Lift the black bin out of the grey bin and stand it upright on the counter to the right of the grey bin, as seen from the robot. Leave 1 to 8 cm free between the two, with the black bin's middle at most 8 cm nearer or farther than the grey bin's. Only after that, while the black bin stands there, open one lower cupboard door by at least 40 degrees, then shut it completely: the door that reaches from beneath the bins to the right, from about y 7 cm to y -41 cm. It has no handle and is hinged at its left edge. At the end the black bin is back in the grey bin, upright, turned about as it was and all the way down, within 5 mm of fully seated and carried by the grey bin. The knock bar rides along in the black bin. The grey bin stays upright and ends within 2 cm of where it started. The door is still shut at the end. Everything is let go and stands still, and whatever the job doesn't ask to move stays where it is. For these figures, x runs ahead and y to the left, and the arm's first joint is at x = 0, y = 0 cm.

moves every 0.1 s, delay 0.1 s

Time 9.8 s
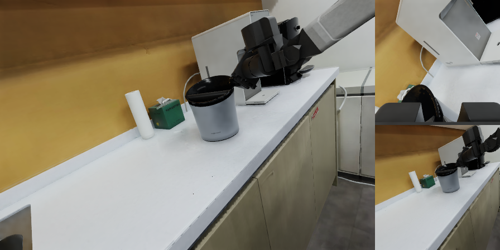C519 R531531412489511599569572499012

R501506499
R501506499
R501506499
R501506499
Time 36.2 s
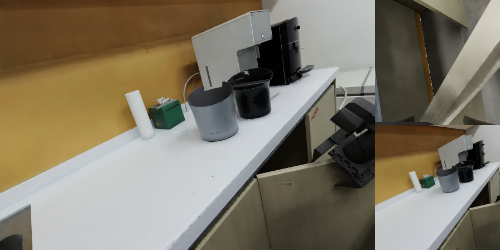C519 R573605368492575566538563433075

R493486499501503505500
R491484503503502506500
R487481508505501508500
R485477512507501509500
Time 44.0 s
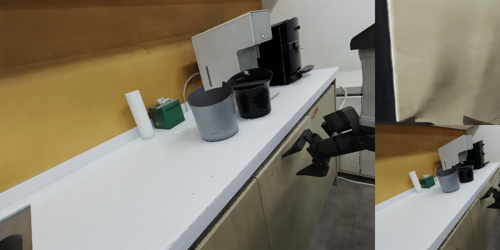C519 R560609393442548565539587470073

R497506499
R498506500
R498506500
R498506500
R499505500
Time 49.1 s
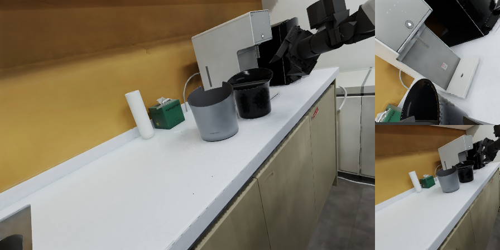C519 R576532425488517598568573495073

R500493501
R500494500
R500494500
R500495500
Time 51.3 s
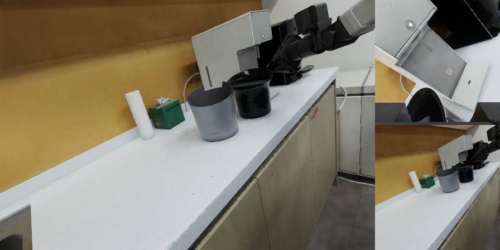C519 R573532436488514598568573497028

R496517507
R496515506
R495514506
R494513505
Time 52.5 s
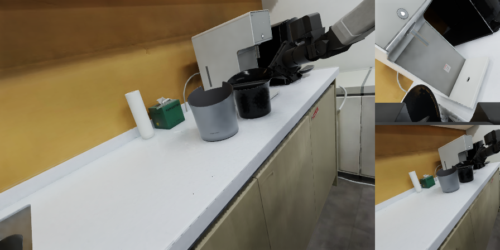C519 R571537438488516598568573497028

hold
hold
R500500500500500500472
R500500500500500500472
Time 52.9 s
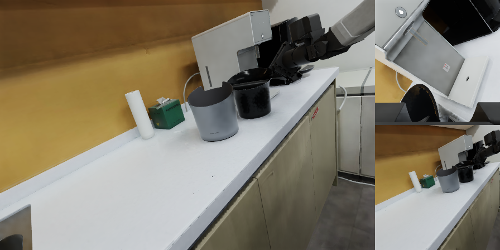C519 R571538438488516598568573496021

R500500500500500500485
R499499499500500501490
R499499499500500501490
R499500499500500501490
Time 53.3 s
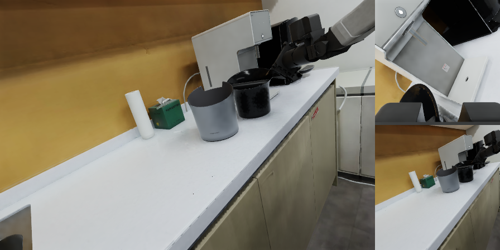C519 R571538438489516598569573496011

R500496500
R500494500
R499489499
R499484499
R499477499
R499470499
R499463499502499502490
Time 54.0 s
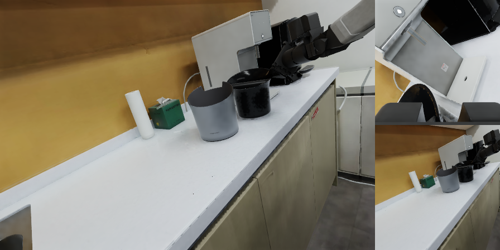C519 R571538438489519598569572494010

R499457499504499502490
R499458499506499503490
R499459499507500503490
R499460500509500504490
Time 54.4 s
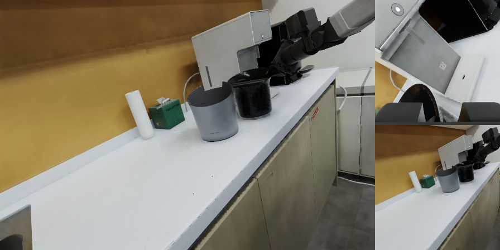C519 R571537438489524597571570490010

R499460500509500504490
R499460500509499504490
R499460500509499504490
R499461500509500504490
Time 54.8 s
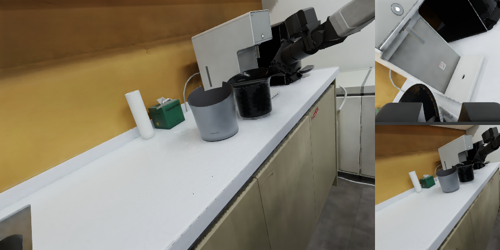C519 R571537438490525596571570490010

R500462500509500504490
R500467499508500504490
R500474499507500503490
R499484501505500503490
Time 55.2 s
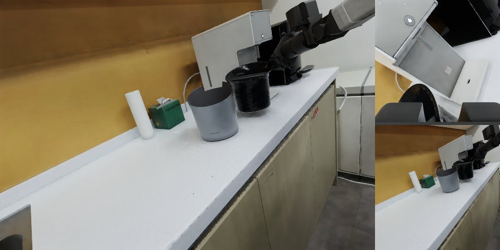C519 R572530438489520597570571493010

R499495502502500502490
R499503502
R499506501
R499506501
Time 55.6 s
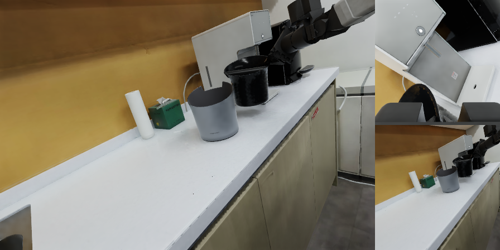C519 R571525438489516598569573496010

R499507501
R499506501
R499506501
R499506501
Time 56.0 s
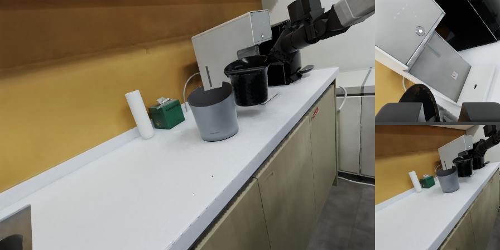C519 R571525438489516598568573496010

R499506501
R499506501
R500499501
R500492500
R502476498500499500490
R503464496
R504450495499498499490
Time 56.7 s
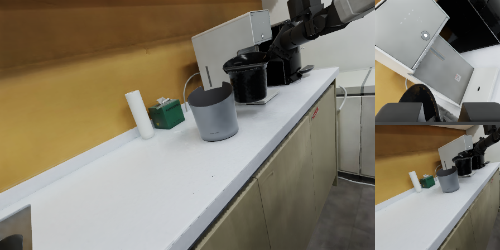C519 R571521439489514598568574497010

R504440493498498499490
R502438492498498499490
R501445492496498498490
R495469491493498497490
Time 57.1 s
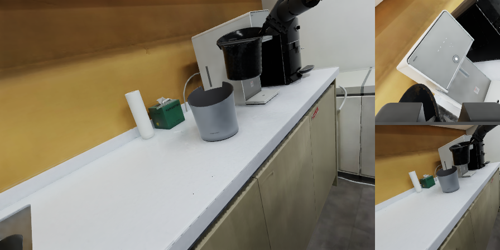C519 R570495438486507599566575504010

R488494492489497495490
R476521490485497494490
R466534487484497493490
R467538488485498494490
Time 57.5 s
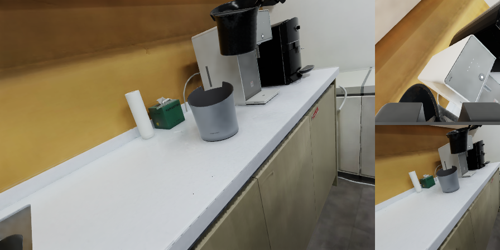C519 R568477434484502599564576509010

R467531485488499494490
R470521485492500496490
R472512484495501497490
R472509483497502498490
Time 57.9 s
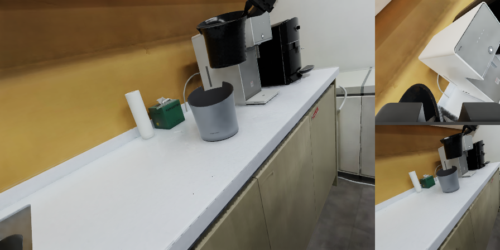C519 R553483428478511597567574507010

R469508481498502498490
R468508481498501498490
R468511481498501498490
R469513482498502498490
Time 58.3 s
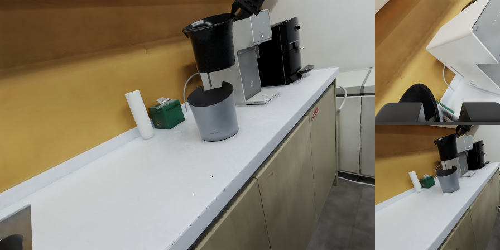C519 R541483421475511596567574509010

R478514488498503498490
R485520493498504498490
R490526497498505498490
R495540500498507497490
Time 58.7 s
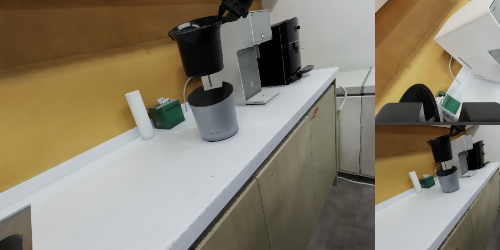C519 R530484414472511595566574511010

R501546499498508497490
R507533497500508499490
R508521493503508502490
R508510492507509505490
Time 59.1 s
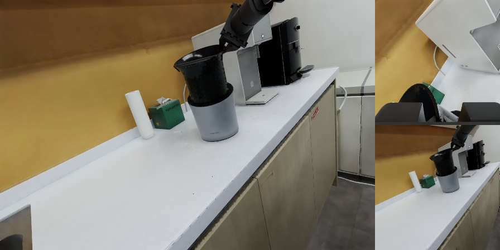C519 R528506415479521595573569501010

R510507491509509507490
R509511493508510506490
R507517495505509504490
R506517497504508503490
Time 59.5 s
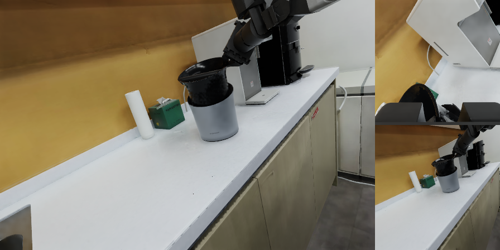C519 R528516413485518597572569499010

R506516497502507502490
R506517497501506501490
R506517498501505500490
R506517498500504499490
